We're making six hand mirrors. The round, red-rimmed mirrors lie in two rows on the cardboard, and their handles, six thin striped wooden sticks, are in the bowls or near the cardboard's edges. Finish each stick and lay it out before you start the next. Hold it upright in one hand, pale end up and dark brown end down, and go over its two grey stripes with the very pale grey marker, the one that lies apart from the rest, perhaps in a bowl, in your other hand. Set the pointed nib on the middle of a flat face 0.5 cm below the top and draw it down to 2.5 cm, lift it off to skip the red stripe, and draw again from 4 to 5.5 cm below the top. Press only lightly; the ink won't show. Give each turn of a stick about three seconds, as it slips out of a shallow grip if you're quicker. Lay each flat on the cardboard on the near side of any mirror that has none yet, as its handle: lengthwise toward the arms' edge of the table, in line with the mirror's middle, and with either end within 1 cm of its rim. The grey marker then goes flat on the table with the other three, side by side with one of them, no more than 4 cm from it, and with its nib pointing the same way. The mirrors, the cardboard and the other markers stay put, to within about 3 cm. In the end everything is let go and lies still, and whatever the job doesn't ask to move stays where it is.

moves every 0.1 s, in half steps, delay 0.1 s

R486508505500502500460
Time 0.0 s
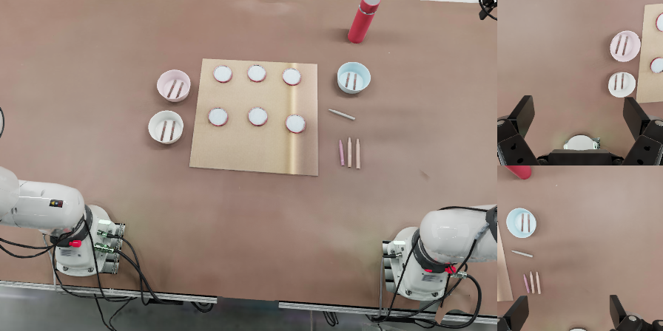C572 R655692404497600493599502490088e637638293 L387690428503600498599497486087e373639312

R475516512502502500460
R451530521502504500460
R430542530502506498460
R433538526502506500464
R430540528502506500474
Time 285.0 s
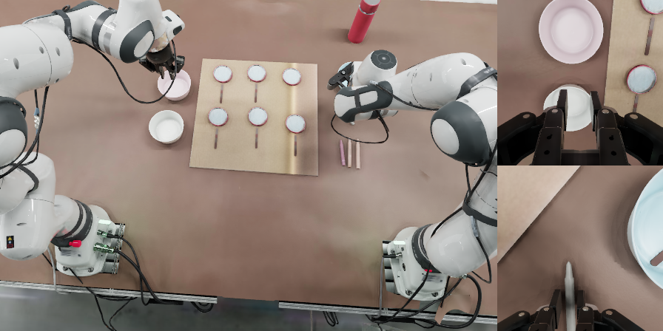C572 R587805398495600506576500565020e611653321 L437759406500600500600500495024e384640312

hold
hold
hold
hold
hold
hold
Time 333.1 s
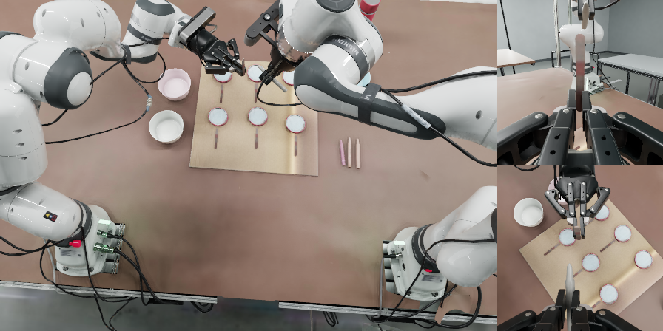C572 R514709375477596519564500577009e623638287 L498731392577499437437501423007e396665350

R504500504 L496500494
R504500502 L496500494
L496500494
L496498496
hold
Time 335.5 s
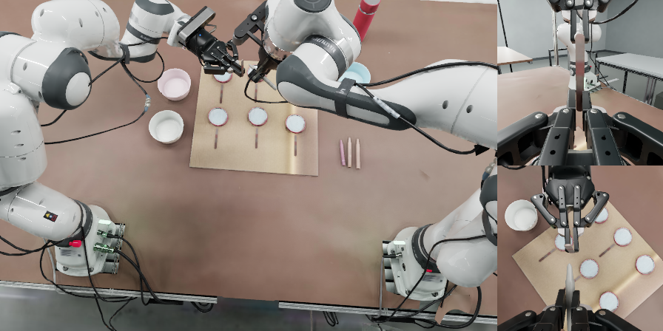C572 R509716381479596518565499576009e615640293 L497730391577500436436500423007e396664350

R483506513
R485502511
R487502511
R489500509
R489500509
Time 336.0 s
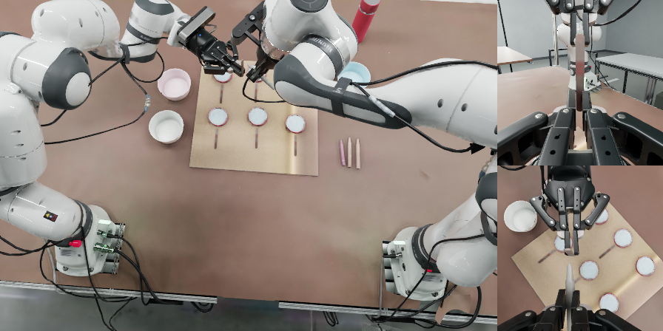C572 R508717382479596519565499576009e613641293 L497731391577500436436500423007e396664350

R489500509
R489500509
R490502507
R494502504
hold
hold
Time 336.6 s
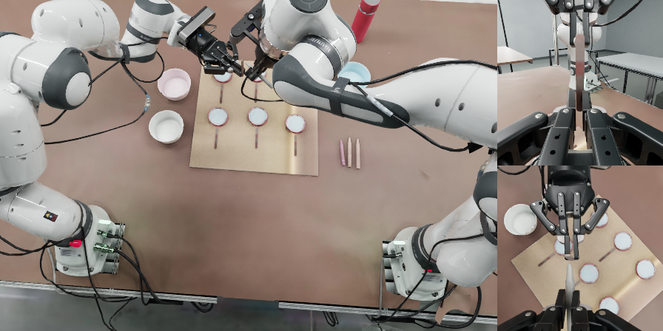C572 R507717383478596520565499576009e613641294 L497731391577500436436500423007e396664350

hold
hold
hold
hold
hold
hold
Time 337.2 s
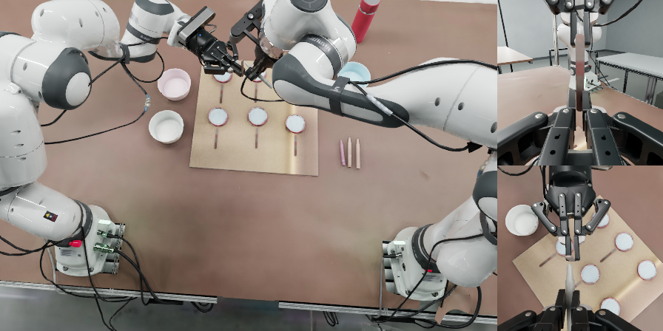C572 R506717383478596519565500576009e613641294 L497731391577500436436500423007e396664350

R498500500
R496500502
R494500504
R492500506
R492502506
R492502506
R494504504
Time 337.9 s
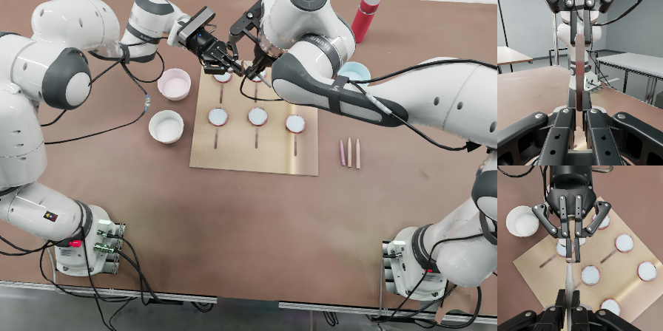C572 R505717384477595519564500577009e612641294 L497731391577500436436500423007e396664350

R496502502
hold
hold
hold
R498502502
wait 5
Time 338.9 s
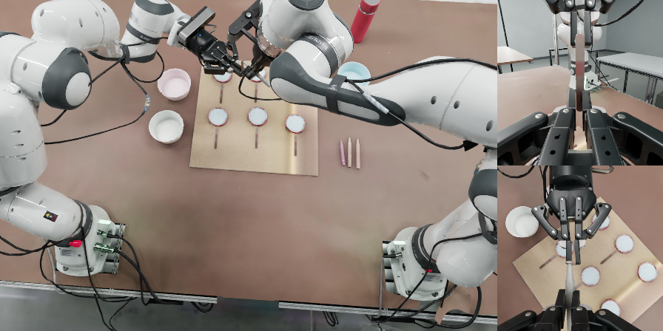C572 R505717384477596519564500577009e612641295 L497731392577501436436500423007e396664350

R498502500
R498506500498500498491
R498510500
R498514500
R498514500
R498514500498498498491
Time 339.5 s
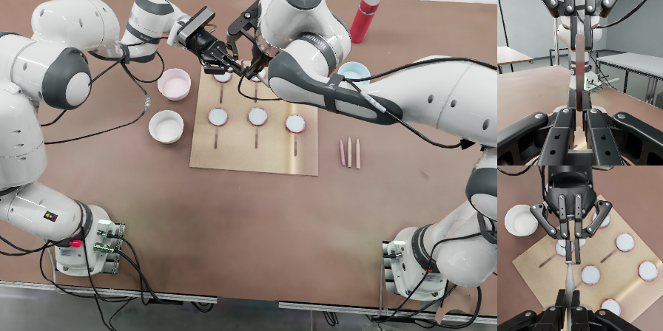C572 R505719384478596518565500576009e611642296 L497731392577500436436500423007e396664350

R498512500
R500510500
R500510500
R500510498500500498491
R498508498
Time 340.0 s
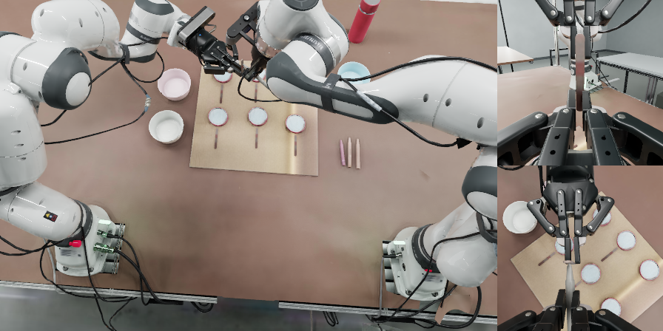C572 R505721384479596517564500577009e610642296 L497731392577500436436500423007e396664350

R498506498
R498504498
hold
R504500494
R511500489
R513504487
R515506485
R515512485
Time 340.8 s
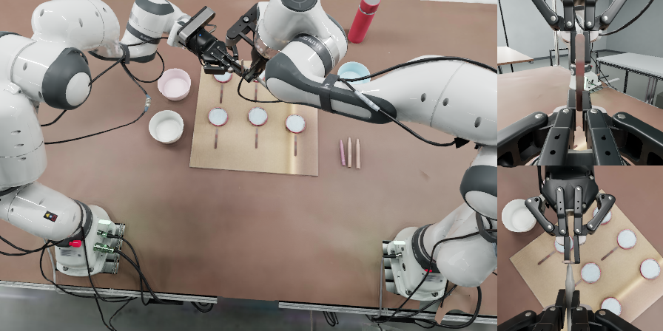C572 R505723384480597516564500577009e609643297 L497731392577500436436500423007e396664350

R513516485
R513516487
R509514489
R507512492 L498502504
R505510492 L498502504
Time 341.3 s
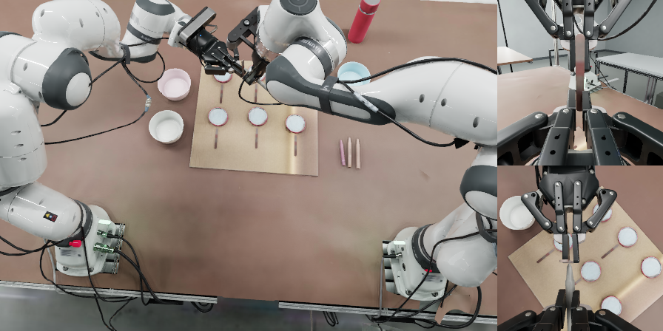C572 R506725384481597516564500577009e609643297 L497731391577500436436500423007e396664350

R504508494 L498502504
R504506494 L498502504
R504506494 L498502504
R506504494 L498502504
R506504494 L498502504
R505504492 L498502502
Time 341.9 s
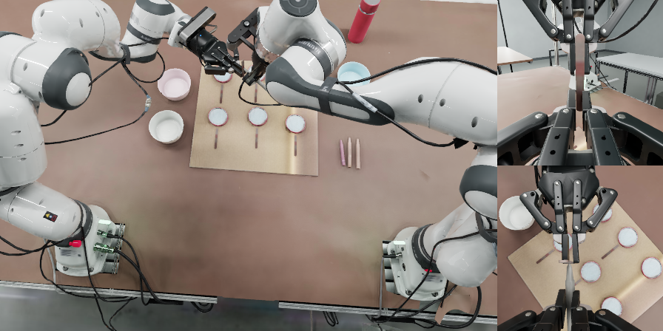C572 R505726384480597516564500577009e609643297 L497731391577500436436500423007e396664350

R505500492
R507496492
R508492494
R508492496
R508494498
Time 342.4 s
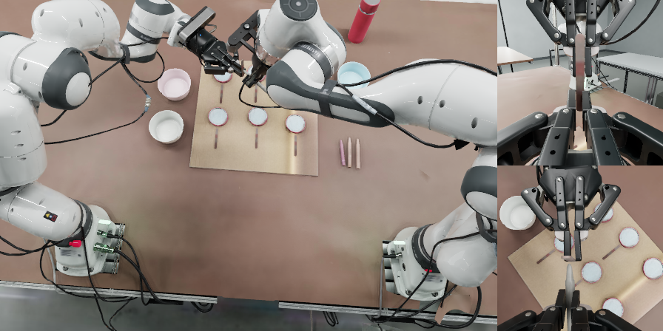C572 R505727383480597516564500577009e610642296 L497731391577500436436500423007e396664350

R506498500
hold
hold
R500502504
R498502504
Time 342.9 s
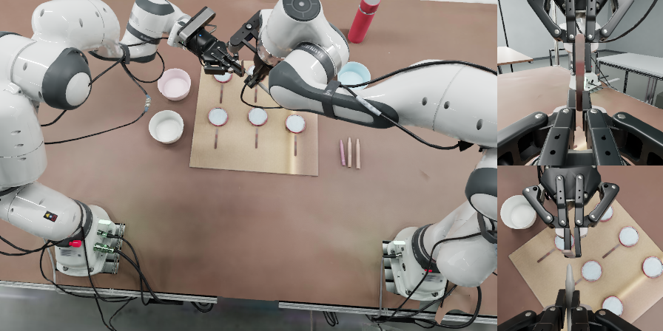C572 R506726383480597516564500577009e611642296 L497731391577500436436500423007e396664350

R498500504
hold
hold
hold
hold
hold
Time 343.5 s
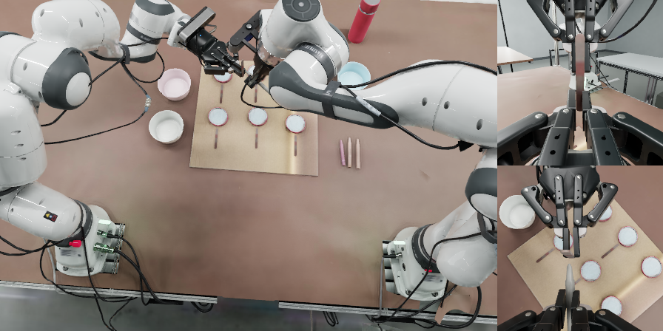C572 R507726383480597517564500577009e611642296 L497731391577500436436500423007e396664350

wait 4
R494500504
R492502506
R490502507
R491504509
R491504509
R490504507
R492504506
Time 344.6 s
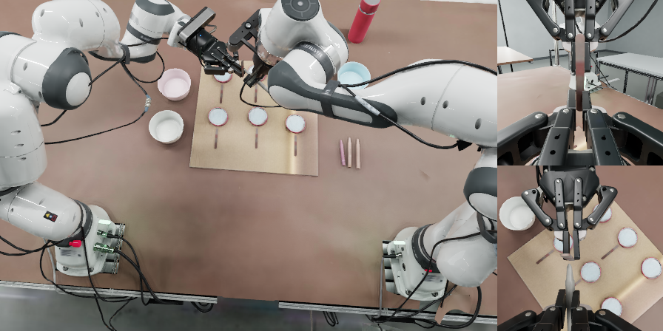C572 R506726383480596517564500577009e610642296 L497731391577500436436500423007e396664350

R494504504
R494502504
R496502504
R496502502
hold
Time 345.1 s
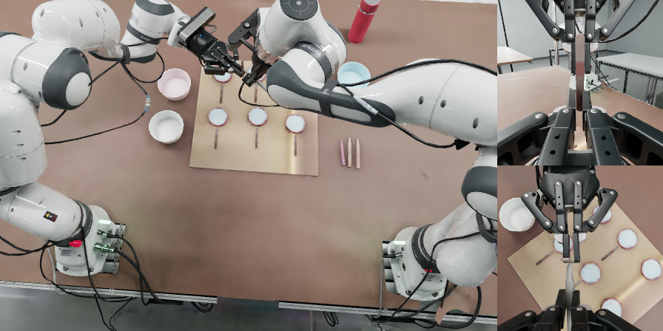C572 R505726384480596517564500577009e610642297 L497731391577500436436500423007e396664350

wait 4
R500502500
R500506500
R500510500498500498491
R500512500
R500514500
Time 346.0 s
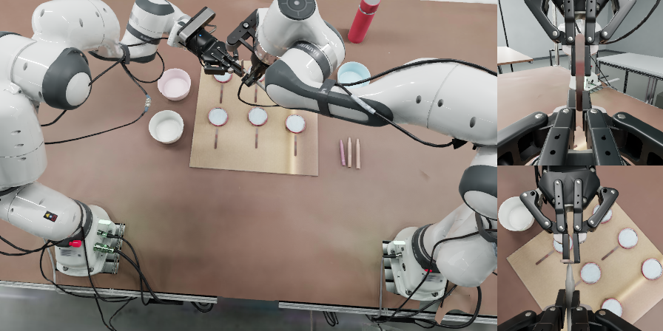C572 R505727384480597517564500577009e609643297 L497731391577500436436500423007e396664350

R500514500
R500512500
R500510500498500498491
R500506500
R500506500
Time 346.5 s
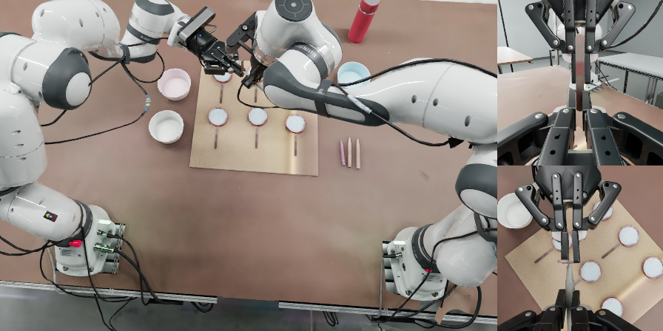C572 R505729384482597516564500577009e608643298 L497731391577500436436500423007e396664350

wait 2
R506502496
R511502489
R535500480
R558498468
R585490479500504502491 L502504502498498506493
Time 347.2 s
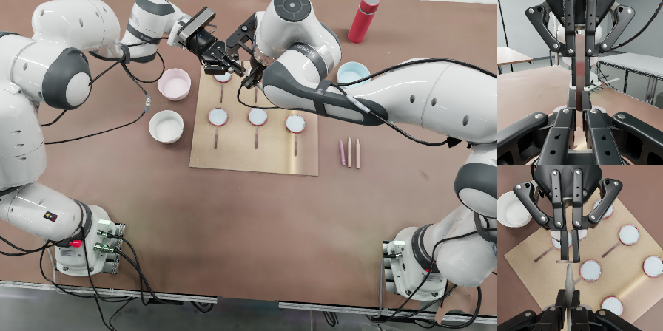C572 R506730384483597515564500577009e608643298 L497731391577500436436500423007e396664350

R604480492502506502491 L506510504497498510493
R613472505504506504491 L508514505495498516493
R611472517504506504491 L514522507493496522493
R608474523504504504491 L521530509494496528493
R602476530504504504491 L523536511494496532493
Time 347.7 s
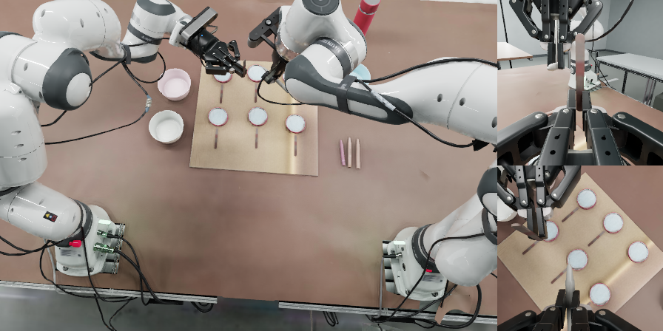C572 R521727387484597516569500573009e616640294 L499732392577502436437495423007e396664349

R575484517 L516530507496498526493
R573484517502500504491 L513534509496496530493
R575484517502502504491 L511540509496496536493
R586480525 L513544511495494542493
R571484514 L506534508496496534493
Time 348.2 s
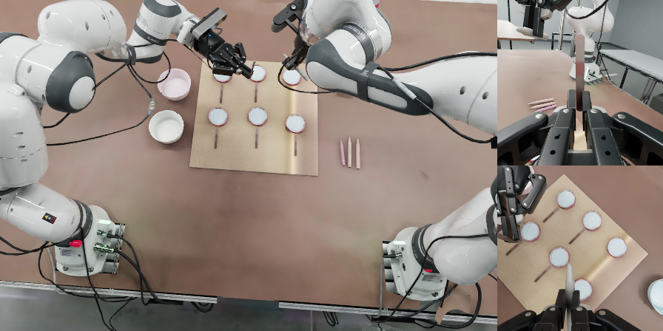C572 R534724395484597519572499569009e621639292 L503736393578510439441482422007e398664349

R575482513500502504491 L508532507496496534493
R577480513 L506534508496496536493
R585478519500502504491 L509538509495494540493
R569482508 L504530508498494534493
R571480510498502504491 L507532510498494534493
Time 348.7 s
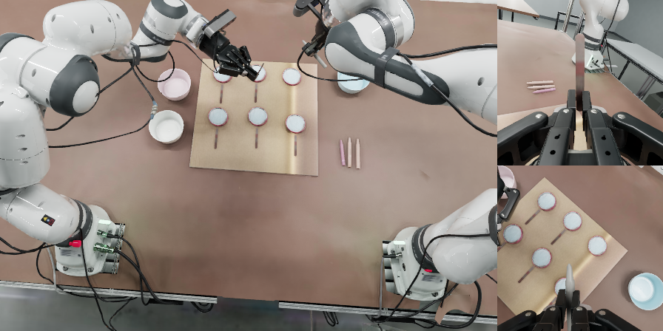C572 R546720403485597521575498566009e624638292 L507740394577520440447468421007e401664347

R571480510498502504491 L507534510496492536493
R579478519498502506491 L507536512496490540493
R563482510 L503530510498492532493
R559480510498502506491 L509534511496488538493
R555480509499504508491 L511540513495484546493
